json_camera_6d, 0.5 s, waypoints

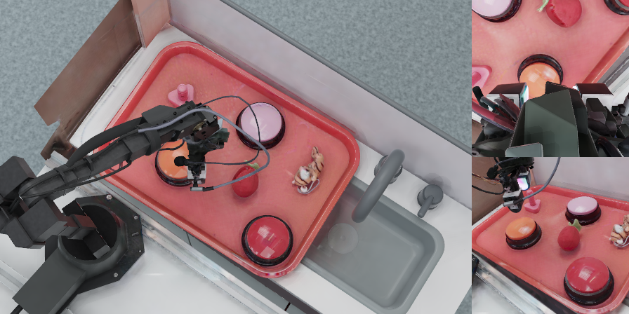R -61 -8 1254, 1 28 96, 0 96 -28, 42. Camera 1341, 0 -28 -96
{"arm": {"position": [-0.061, -0.008, 1.254], "rotation": [1.000, 0.001, -0.010, -0.003, 0.960, -0.279], "gripper": 0.042}}

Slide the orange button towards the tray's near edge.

{"arm": {"position": [-0.048, -0.004, 1.283], "rotation": [0.987, 0.150, -0.050, -0.158, 0.948, -0.278], "gripper": 0.042}}
